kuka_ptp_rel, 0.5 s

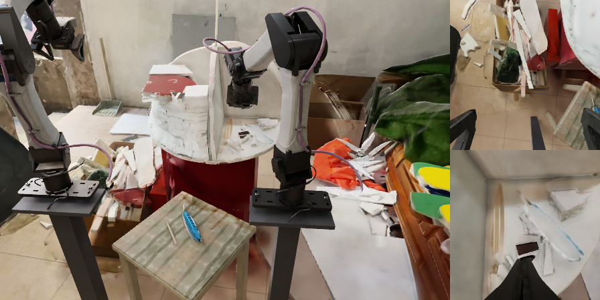R joints 27 94 57 -16 18 22, 393 -174 709, 66 -2 -75, -4 -100 0, 0. L joints 14 75 92 -78 5 11, 281 363 900, 48 3 -87, 2 -100 -2, 90. Camera -647 -187 1158, 85 6 -52, 7 -100 0

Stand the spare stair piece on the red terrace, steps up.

R: PTP_REL {A1 -2.18, A2 2.93, A3 -10.89, A4 18.75, A5 -3.45, A6 -7.74}
R: GRIP(30.0)
